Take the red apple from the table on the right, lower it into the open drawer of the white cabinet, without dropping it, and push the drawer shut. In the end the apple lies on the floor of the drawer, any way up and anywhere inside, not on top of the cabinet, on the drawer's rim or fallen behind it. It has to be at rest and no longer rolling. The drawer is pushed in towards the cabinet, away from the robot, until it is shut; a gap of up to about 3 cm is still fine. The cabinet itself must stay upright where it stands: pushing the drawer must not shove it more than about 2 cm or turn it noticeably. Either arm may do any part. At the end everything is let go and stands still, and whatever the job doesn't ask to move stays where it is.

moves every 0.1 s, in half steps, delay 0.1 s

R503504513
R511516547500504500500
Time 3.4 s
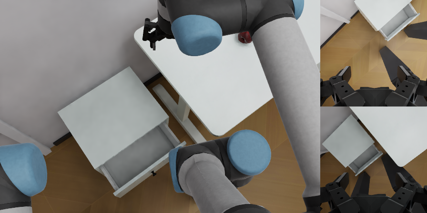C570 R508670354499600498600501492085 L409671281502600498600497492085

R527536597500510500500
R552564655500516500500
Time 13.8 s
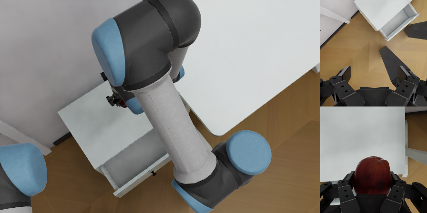C570 R464790361500600500586500551059 L409671281502600498600497492085

R488652321500490500490
R506650312500490500490
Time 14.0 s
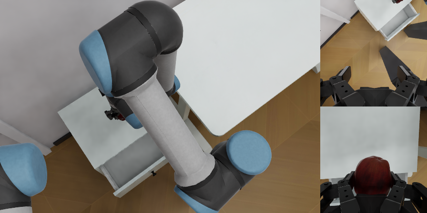C570 R462800350500600500585500553059 L409671281502600498600497492085

R522652299498490499490
R525618340498492499490
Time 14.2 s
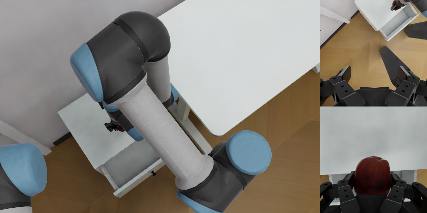C570 R461808340500600500584500554059 L409671281502600498600497492085

R536610344498492499490
R543596355498492499490
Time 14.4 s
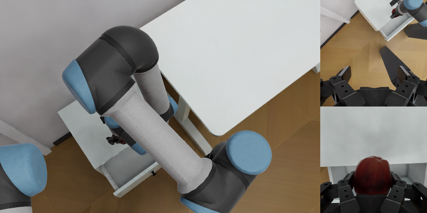C570 R462816329500600500583500556059 L409671281502600498600497492085

R548588364498492499490
R549576380498494499490
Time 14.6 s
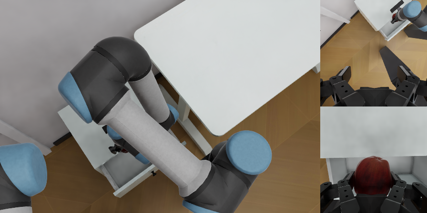C570 R464822320500600500582500557059 L409671281502600498600497492085

R542556408
R532538438
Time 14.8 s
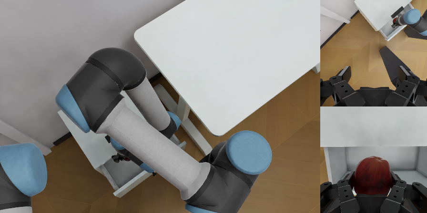C570 R467827313500600500581500558059 L409671281502600498600497492085

R520522462
R514514480
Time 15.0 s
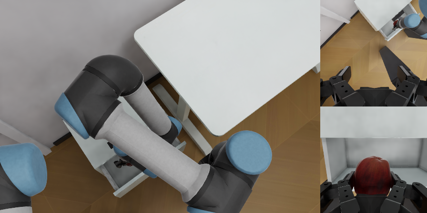C570 R469829309500600500581500559059 L409671281502600498600497492085

R510508488
R506506492
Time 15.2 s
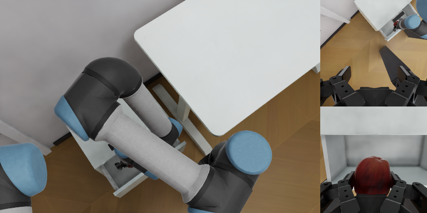C570 R469830308500600500581500559059 L409671281502600498600497492085

R505504494
R507504495
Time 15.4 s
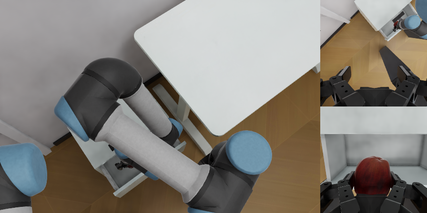C570 R469830307500600500581500559059 L409671281502600498600497492085

R505502497
hold
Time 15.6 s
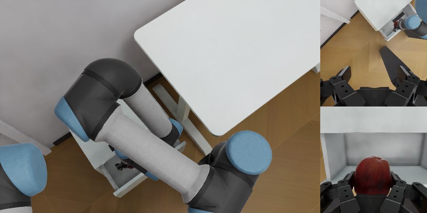C570 R470830307500600500581500559059 L409671281502600498600497492085

hold
hold
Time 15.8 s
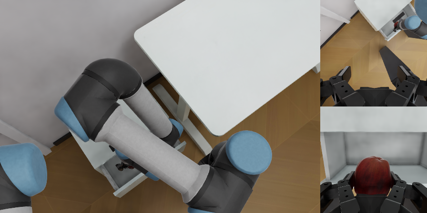C570 R470830307500600499581500559059 L409671281502600498600497492085

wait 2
R495514503
R489552507
R484606510
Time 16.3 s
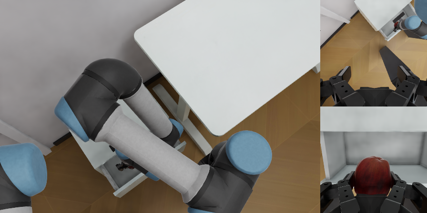C570 R470831307500600499581500559059 L409671281502600498600497492085

R481666510
R487718507
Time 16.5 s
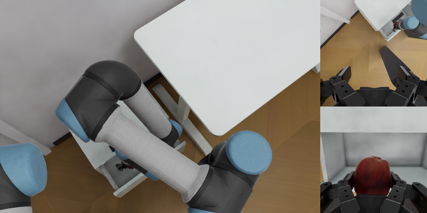C570 R469838307500600499581500559059 L409671281502600498600497492085

R497748500
R510754490
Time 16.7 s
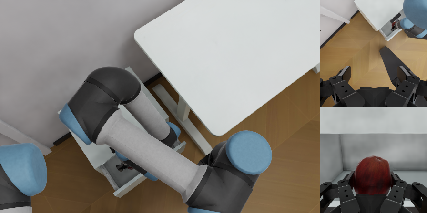C570 R468848308500600499581500559059 L409671281502600498600497492085

R521732484
R522682482
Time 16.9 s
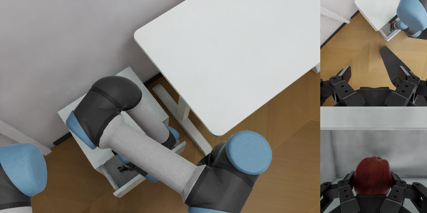C570 R468863308500600499581500559059 L409671281502600498600497492085

R520624485
R513572490
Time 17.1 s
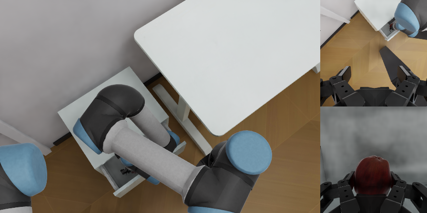C570 R470875307500600499581500559059 L409671281502600498600497492085

R508538493
R503518497
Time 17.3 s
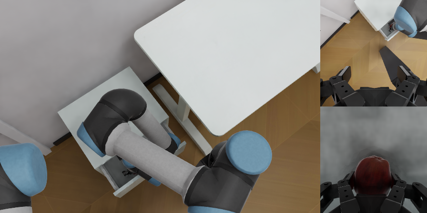C570 R471881306500600499581500559059 L409671281502600498600497492085

R500510497
R498504499
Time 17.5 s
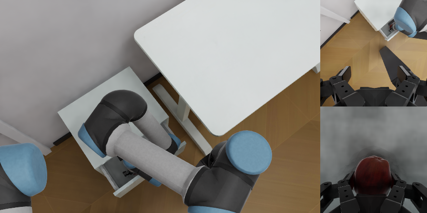C570 R471882306500600499581500559059 L409671281502600498600497492085

hold
hold
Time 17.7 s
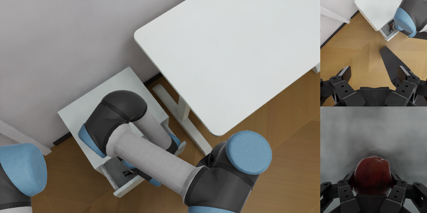C570 R471882306500600499581500559059 L409671281502600498600497492085

hold
hold
R500500500500498500525
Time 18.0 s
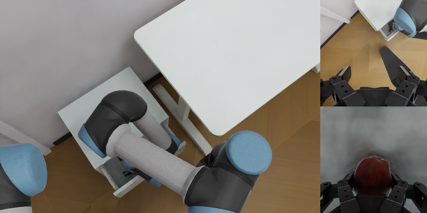C570 R471882306500600499581500559059 L409671281502600498600497492085

R500500500500498500525
R500500500500498500525
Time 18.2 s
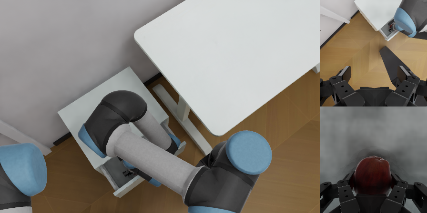C570 R471882306500600499581500559059 L409671281502600498600497492085

R500500500500498500525
R500482500500500500521
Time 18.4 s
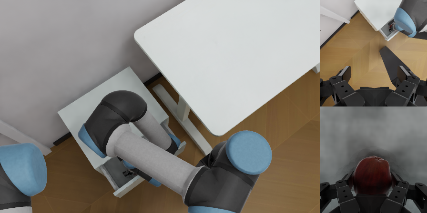C570 R471882306500600499580500559071 L409671281502600498600497492085

R500464500500500500506
R500428500
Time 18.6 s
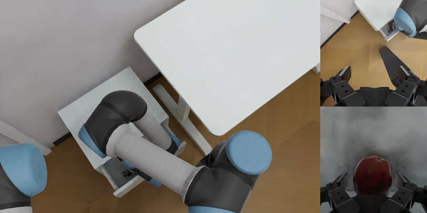C570 R471882306500600499580500560085 L409671281502600498600497492085

R496398502
R495366503
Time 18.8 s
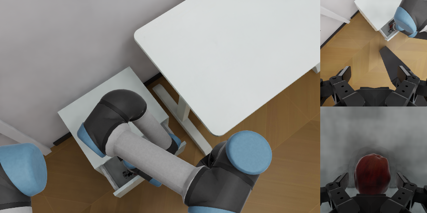C570 R472879305501600499580500560085 L409671281502600498600497492085

R495344503
R496338502
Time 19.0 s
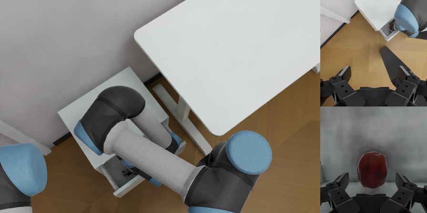C570 R472872305501600499580500560085 L409671281502600498600497492085

R497338500
R512350479
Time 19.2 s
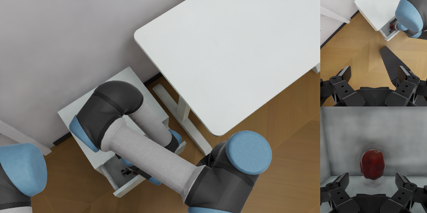C570 R472863305501600499580500560085 L409671281502600498600497492085

R527362460
R547374433
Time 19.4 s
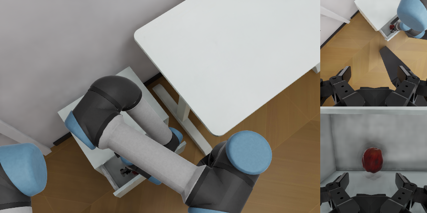C570 R472854304501600499580500560085 L409671281502600498600497492085

R562384414
R566396406
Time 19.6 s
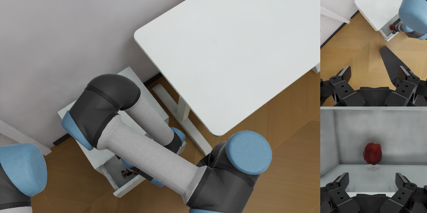C570 R475846301501600499580500560085 L409671281502600498600497492085

R564406408
R547430433
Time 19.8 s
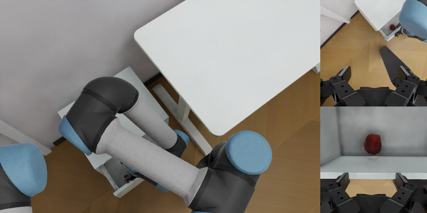C570 R479840295501600499580500560085 L409671281502600498600497492085

R530452457
R515470476
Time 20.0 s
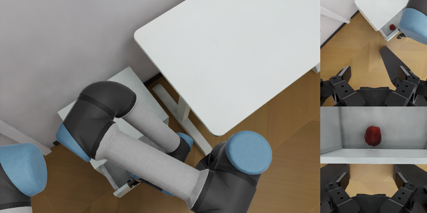C570 R483836290501600499580500560085 L409671281502600498600497492085

R505482491
R500490497
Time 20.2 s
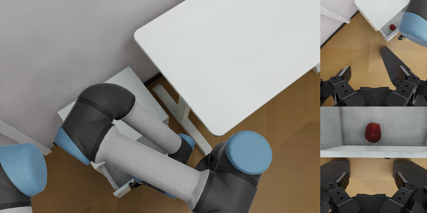C570 R484834288501600499580500560085 L409671281502600498600497492085

R497492500
R496494502
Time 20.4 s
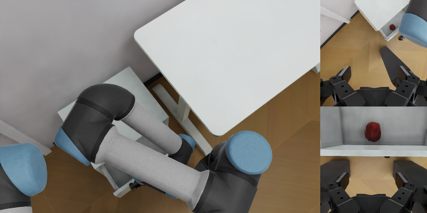C570 R485833288501600499580500560085 L409671281502600498600497492085

R496496502
hold
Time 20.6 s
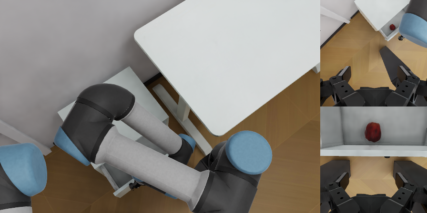C570 R485833288500600499580500560085 L409671281502600498600497492085

hold
hold
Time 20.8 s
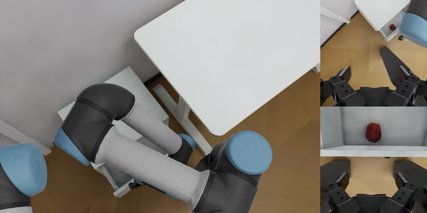C570 R484833288500600500580500560085 L409671281502600498600497492085

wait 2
R501514498
R501526498
R501538498
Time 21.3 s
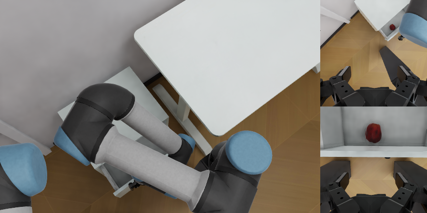C570 R484833288500600500580500560085 L409671281502600498600497492085

R504546498
R504550498
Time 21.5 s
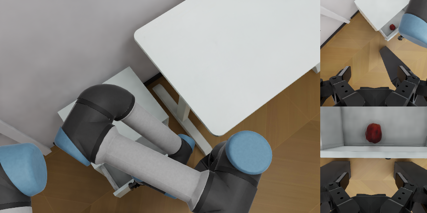C570 R484835288500600500580500560085 L409671281502600498600497492085

R505552497
R505552497
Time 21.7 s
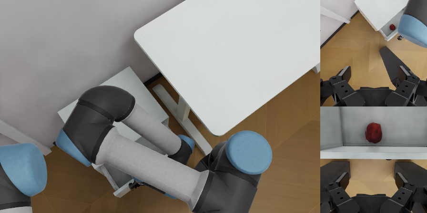C570 R484838288500600500580500560085 L409671281502600498600497492085

R505552497
R505542497
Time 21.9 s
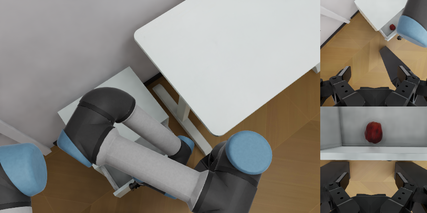C570 R484840288500600500580500560085 L409671281502600498600497492085

R502542501
R499542504
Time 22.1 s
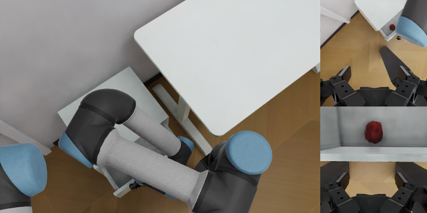C570 R484843288500600500580500560085 L409671281502600498600497492085

R498546506
R498548509
